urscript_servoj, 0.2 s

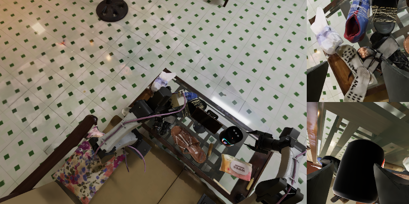R joints 1 129 112 -68 -23 66, 439 -204 184, 7 38 -92, -89 -40 -23, 65. L joints -10 56 66 -53 0 25, 256 278 345, 72 -13 -68, -45 -84 -32, 86. Camera -28 130 1164, 27 23 -93, 65 -76 0
servoj([0.0198, 2.2558, 1.9596, -1.1955, -0.3947, 1.1521]) # right
rq_move(66) # right
servoj([-0.1793, 0.9740, 1.1604, -0.9323, 0.0035, 0.4415]) # left
rq_move(2) # left

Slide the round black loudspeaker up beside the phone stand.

servoj([-0.0176, 2.3466, 2.3044, -1.4637, -0.3817, 1.0905]) # right
rq_move(15) # right
rq_move(0) # left
